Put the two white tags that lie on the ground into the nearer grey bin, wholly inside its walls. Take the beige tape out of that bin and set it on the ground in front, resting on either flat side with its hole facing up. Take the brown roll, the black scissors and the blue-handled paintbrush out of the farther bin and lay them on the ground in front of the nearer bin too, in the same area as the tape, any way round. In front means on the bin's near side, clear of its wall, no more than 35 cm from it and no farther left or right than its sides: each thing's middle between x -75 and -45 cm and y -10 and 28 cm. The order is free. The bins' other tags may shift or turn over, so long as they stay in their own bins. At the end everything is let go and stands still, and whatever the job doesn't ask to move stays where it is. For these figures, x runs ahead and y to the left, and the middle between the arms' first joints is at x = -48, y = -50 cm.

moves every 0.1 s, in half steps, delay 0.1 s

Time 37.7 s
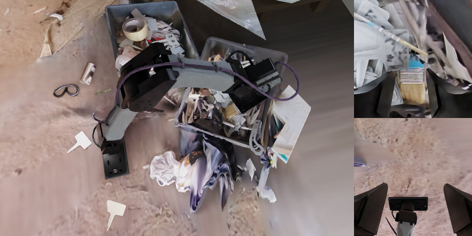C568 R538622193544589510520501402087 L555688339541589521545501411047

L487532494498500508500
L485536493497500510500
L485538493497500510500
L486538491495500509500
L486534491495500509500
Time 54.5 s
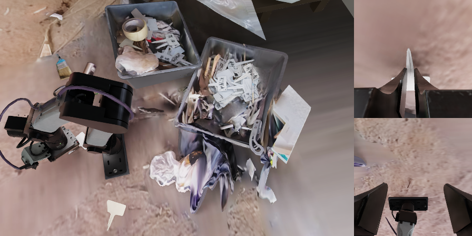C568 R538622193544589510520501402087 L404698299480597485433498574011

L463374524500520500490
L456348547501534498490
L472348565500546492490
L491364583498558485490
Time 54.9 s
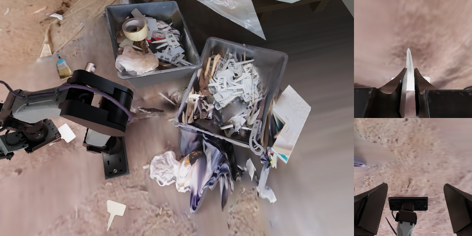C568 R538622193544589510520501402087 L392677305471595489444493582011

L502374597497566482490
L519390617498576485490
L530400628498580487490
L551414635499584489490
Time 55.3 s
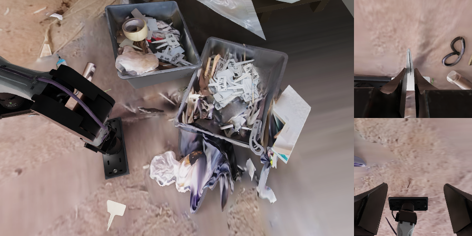C568 R538622193544589510520501402087 L387659324469595498478494597011

L561422636499584489490
L579432633501584490490
L589438632500582492490
L606446625500582492490
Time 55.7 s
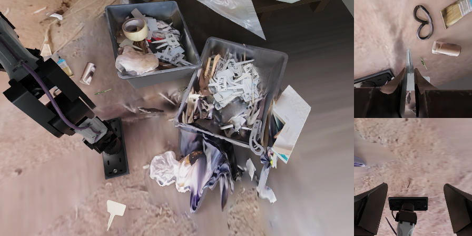C568 R538622193544589510520501402087 L395649349472595512523494597011

L616450619502580494490
L625456609502578494490
L632458603502576494490
L639464593502574494490
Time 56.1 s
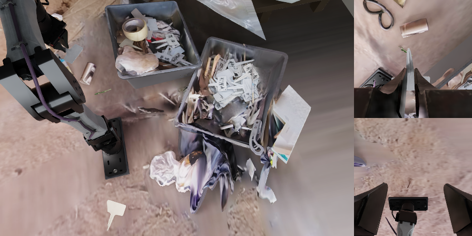C568 R538622193544589510520501402087 L412643371479595525561492579011

L645470586500572494490
L653478574497568495490
L657486569497566495490
L658500557494564494490
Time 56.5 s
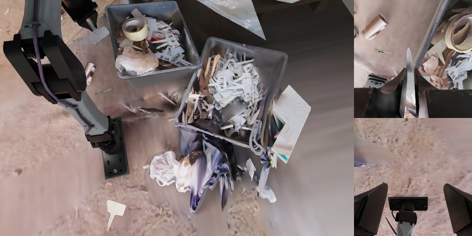C568 R538622193544589510520501402087 L435641387490594532585492552011

L659512549489562495490
L655532539484558497490
L654550528478554497490
L642572514471548499490
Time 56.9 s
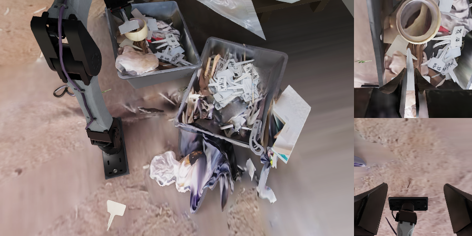C568 R538622193544589510520501402087 L460647398499596529597494524011

L632586507466544502490
L606594495465536504490
L588596487467530505490
L561584479472522504490
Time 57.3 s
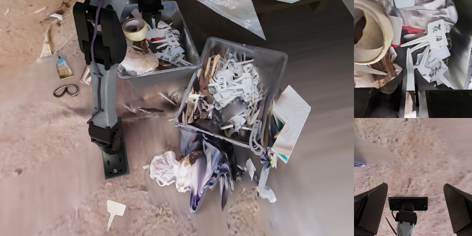C568 R538622193544589510520501402087 L478665402500599514600499506011

L543570482479516502490
L528546483485512500490
L522534488490508497490
L520522489493508496490
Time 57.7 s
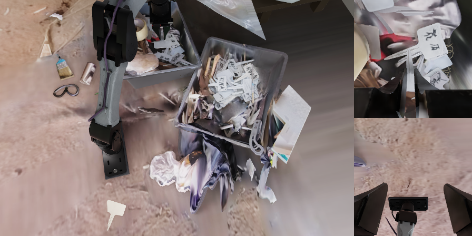C568 R538622193544589510520501402087 L481674401498600507600502502011

L519518487493508496490
L519512487493506496520
L519510487493506496520
L517508486493506496517
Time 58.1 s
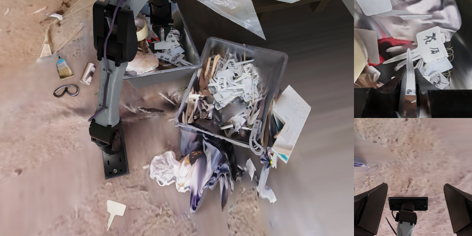C568 R538622193544589510520501402087 L481675401498600507600502502029

L517508486493506496500
L515508486494506498500
L510506488494504498500
L504504493
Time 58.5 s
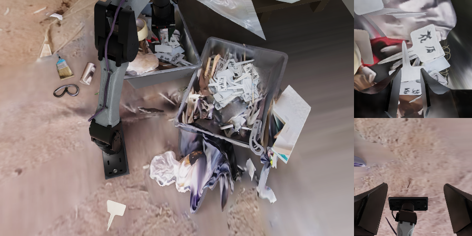C568 R538622193544589510520501402087 L484676400500600506600501499029

L497502495
L497498497
L494496498
L494496498
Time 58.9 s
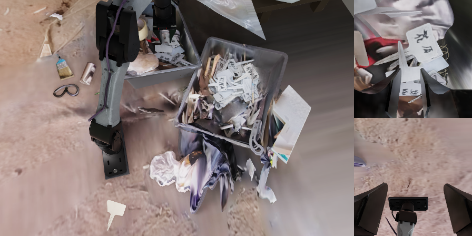C568 R538622193544589510520501402087 L484677400500600504600500498029

L494496498
L496496499
L497496497
L497496497
L499496498
L498496499
L500496500
L499496502
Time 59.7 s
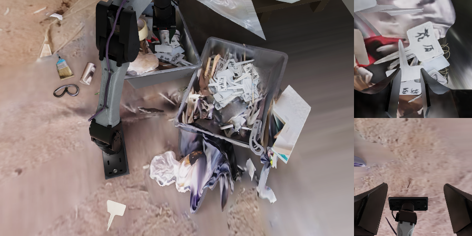C568 R538622193544589510520501402087 L484677399500600504600500498029

L501496502
L501496502
L501496504
L501496504
L501498502
L499500502
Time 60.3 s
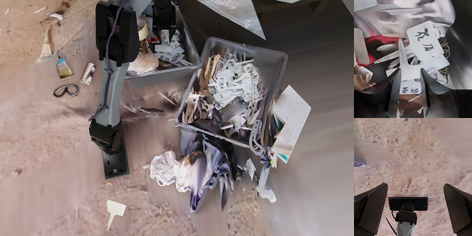C568 R538622193544589510520501402087 L484676400500600504600500498029

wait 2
L506476495502502499500
L512452489504506499500
L534416464512516493500
L559388438520528489500
L580376403525542487500
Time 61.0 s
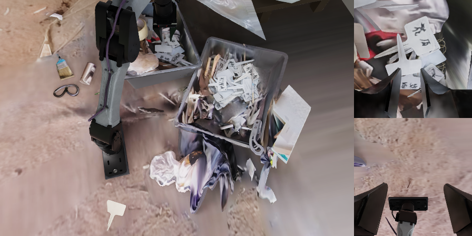C568 R538622193544589510520501402087 L487671397501600506600499494029

L592372384528550483500
L589396373526556483500
L587424374524558482500
L580452370520560483500
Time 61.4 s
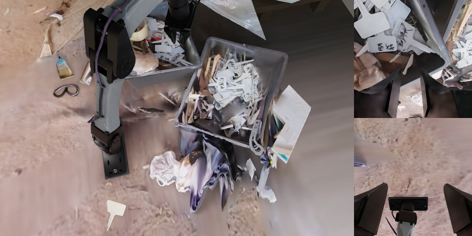C568 R538622193544589510520501402087 L501653375509599514594496465029

L580462370518562482500
L573470363514564481500
L568474360512566481500
L555484354509568484500
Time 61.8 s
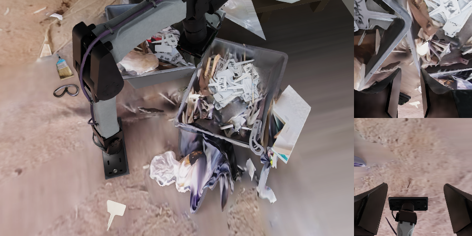C568 R538622193544589510520501402087 L511650351516598513576496436029

L546490349509570486500
L534496347507572485500
L525500344504574487500
L512500345504576487500
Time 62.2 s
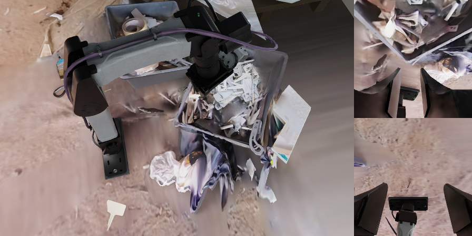C568 R538622193544589510520501402087 L516651324520598506546496411029

L504502342502578486500
L490506342502580488500
L481506344500580487500
L468508346498582487500
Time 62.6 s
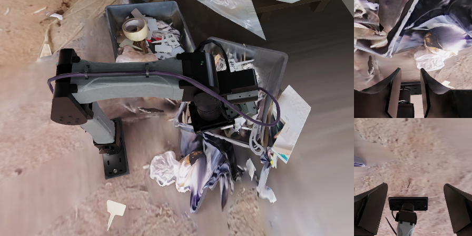C568 R538622193544589510520501402087 L513653298519598498504497400029

L459508347498584487500
L443510353495586488500
L435510357493586488500
L420514365493586489500
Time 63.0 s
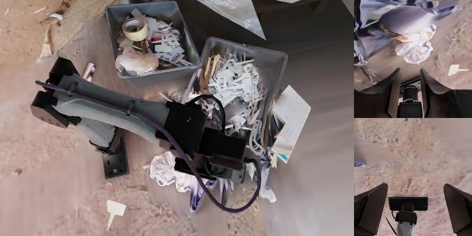C568 R538622193544589510520501402087 L503656274515598490458497409029

L410516370491588489500
L399520379491590489500
L390524389488590490500
L381532403488590490500
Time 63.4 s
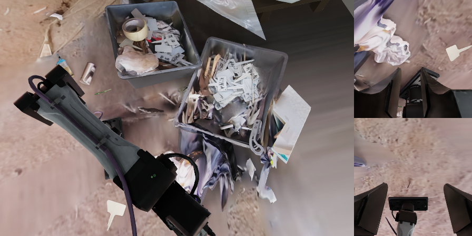C568 R538622193544589510520501402087 L485660254508599485420498440029

L374538411486590491500
L371552429483590493500
L370562439483588495500
L379580457480580496500
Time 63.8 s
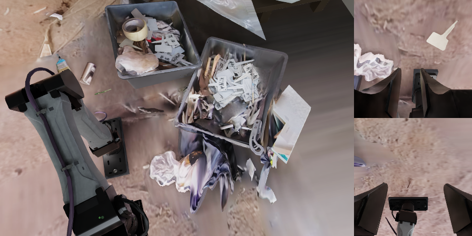C568 R538622193544589510520501402087 L462669245499599485401497486029

L388592464478574497500
L415596470477558499500
L437592468475546499500
L466572462473528500500
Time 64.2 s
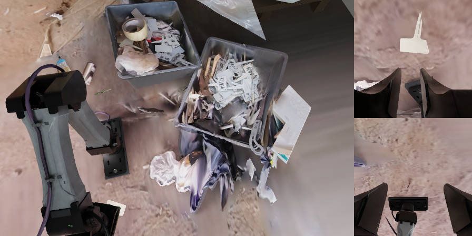C568 R538622193544589510520501402087 L446684245494599486402497521029

L480560463477516501500
L490536464479508502500
L492518466481506500500
L492508472485506502500
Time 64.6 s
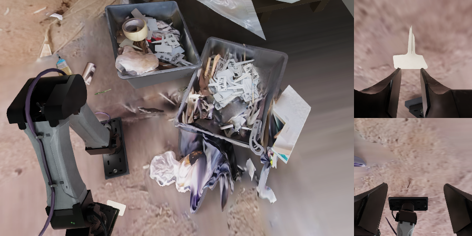C568 R538622193544589510520501402087 L445691243494598482404499526029

L493506481487506502500
L494506486491504503500
L493506488491504503500
L495504490493502502500
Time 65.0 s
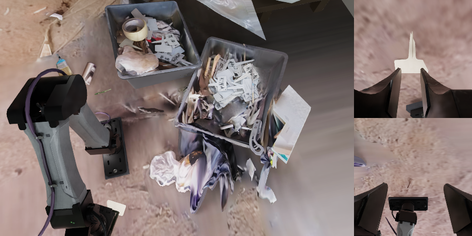C568 R538622193544589510520501402087 L444691241493598479404499528029

L496504493493502502500
L496500493
L497498497
L499496498
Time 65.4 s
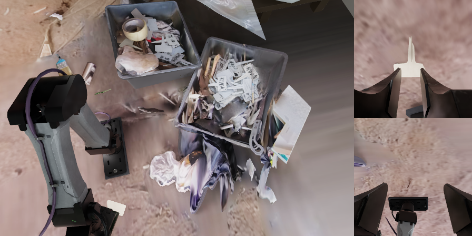C568 R538622193544589510520501402087 L444692241492597477404499528029

hold
hold
hold
hold
hold
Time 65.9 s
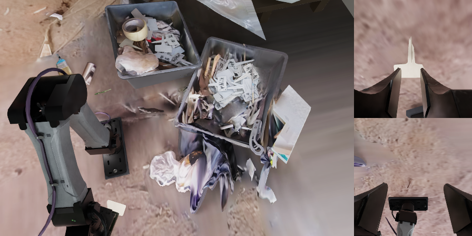C568 R538622193544589510520501402087 L444692240492597476404499529029

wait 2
L500506500
L499512498
L499514496
L499518491
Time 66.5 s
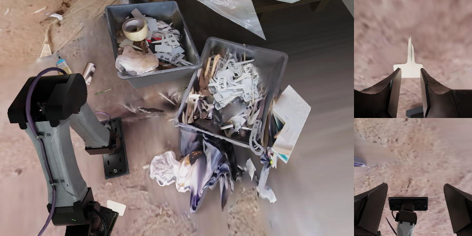C568 R538622193544589510520501402087 L444692240492597476404499529029

L499522489
L499524491
L500526494
L501526496
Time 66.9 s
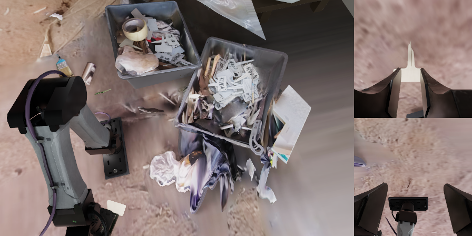C568 R538622193544589510520501402087 L443694239492597475404499530029

L501524498
L501520498
L501516498
L501514498
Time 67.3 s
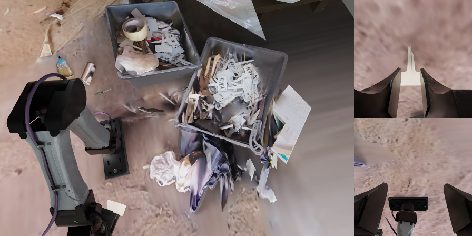C568 R538622193544589510520501402087 L443696239492596475404500530029

L502514501
L502518501504496499500
L501522502506496500500
L501524502
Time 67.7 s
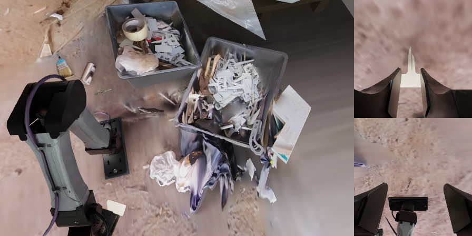C568 R538622193544589510520501402087 L443697239492597476404499530029

L502520501
L502520499
L501520498
L501520498
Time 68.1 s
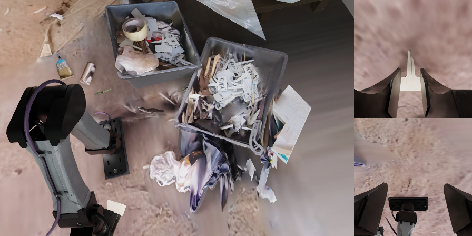C568 R538622193544589510520501402087 L443699239492597476404499530029

L500500500500500500500
hold
L500498500
hold
L500500500500500500470
L500500500500500500470
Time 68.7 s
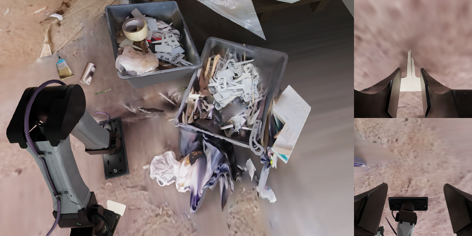C568 R538622193544589510520501402087 L443699239492597476404499530015

L500500500500500500485
L500500500500500500490
L500500500500500500490
L500500500500500500490
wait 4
L502478499
L506456495500496500490
L523414492500488500490
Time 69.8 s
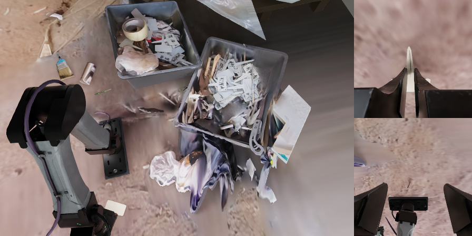C568 R538622193544589510520501402087 L443698239492597476404499530010

L544378486500480500490
L577360494502464499490
L600362516508454500490
L618382544514444502490
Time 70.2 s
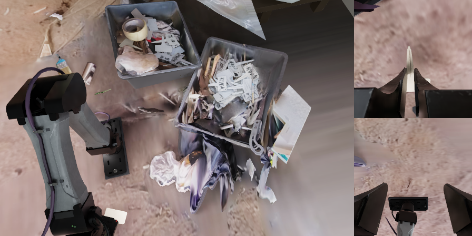C568 R538622193544589510520501402087 L454679233497595469401502515010

L626396561518438503490
L630414582515434505490
L629428590513432504490
L627446606513430504490
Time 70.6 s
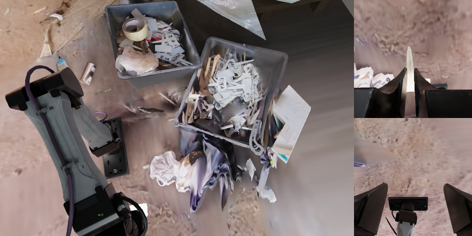C568 R538622193544589510520501402087 L477664241507595471402501480010

L623454611513430506490
L616462621511428505490
L609468629511428505490
L595472640510428503490
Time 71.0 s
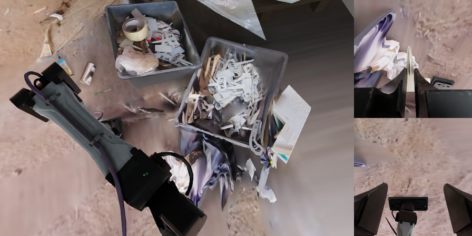C568 R538622193544589510520501402087 L498657258517596476417501444010

L589472646510428503490
L576476655508430502490
L569476659508430502490
L554478665508430502490
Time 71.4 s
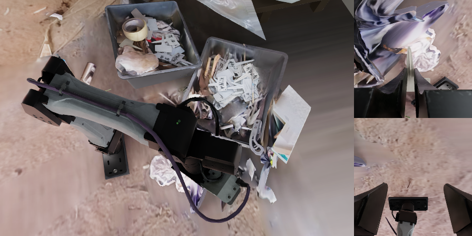C568 R538622193544589510520501402087 L512654282525596485445501417010

L545478667508432502490
L531478671505434504490
L521478672505434504490
L508480674505436504490
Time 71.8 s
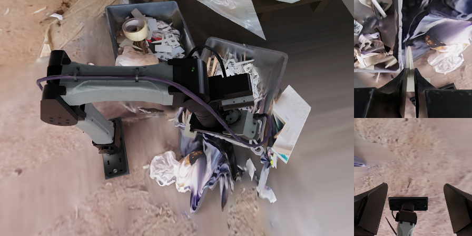C568 R538622193544589510520501402087 L519651309531595496478503402010

L497480673505438504490
L485484673505440506490
L476486673504440507490
L463492670503442509490
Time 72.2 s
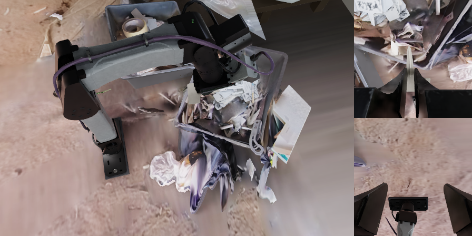C568 R538622193544589510520501402087 L519648337532595507510504401010

L451496667501442511490
L437506665498444512490
L430512661498446514490
L418526653492448519490
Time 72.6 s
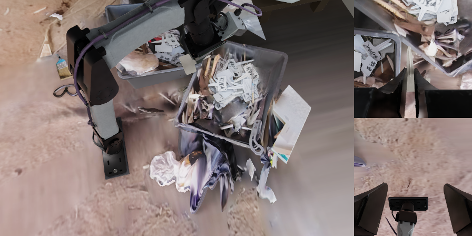C568 R538622193544589510520501402087 L512648365527595516538504408010

L412536645488450519490
L403554633482454524490
L398568621478456525490
L404580596473462525490
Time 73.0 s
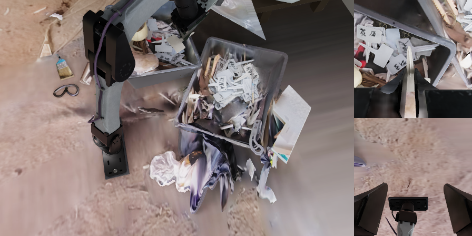C568 R538622193544589510520501402087 L501655389518597516559502420010

L408588574472468525490
L426584544475476522490
L440580526478482518490
L455562509485488514490
